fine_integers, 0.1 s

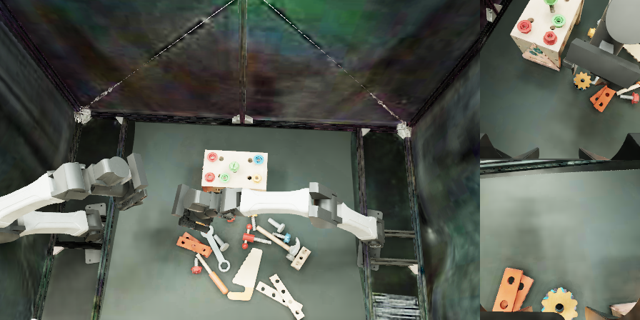R 46 111 64, 8 61 -79, 99 -14 -1, 65. L 65 274 224, 19 -55 -81, -94 -34 0, 48. Camera -274 -38 1347, 38 1 -93, 2 -100 0
4585,11087,6351,-19859,-17193,-6726,6502,6534,27424,22405,22035,-15508,7042,4810

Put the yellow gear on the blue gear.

4577,11118,11694,-19193,-16582,-7499,6584,6527,27423,22383,22025,-15499,7055,4889
